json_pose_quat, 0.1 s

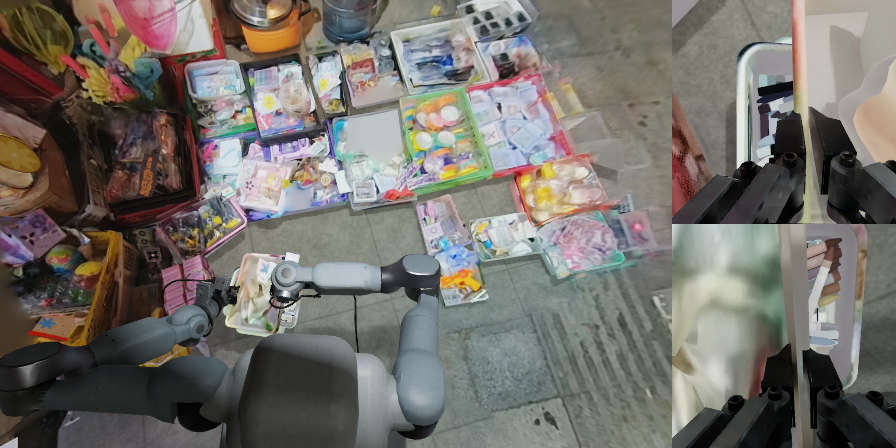R 264 133 238, -5 16 -99, -14 -98 -15, 7. L 293 292 233, 49 -19 -85, -15 -98 13, 6. Camera 79 -36 1576, 32 0 -95, 5 -100 2
{"right": {"position": [0.264, 0.133, 0.238], "rotation": [0.078, -0.994, 0.067, 0.032], "gripper": 0.007}, "left": {"position": [0.293, 0.292, 0.233], "rotation": [0.085, 0.961, -0.055, 0.257], "gripper": 0.006}}

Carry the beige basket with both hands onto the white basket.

{"right": {"position": [0.264, 0.133, 0.237], "rotation": [0.078, -0.994, 0.068, 0.031], "gripper": 0.000}, "left": {"position": [0.293, 0.289, 0.233], "rotation": [0.088, 0.961, -0.057, 0.256], "gripper": 0.000}}
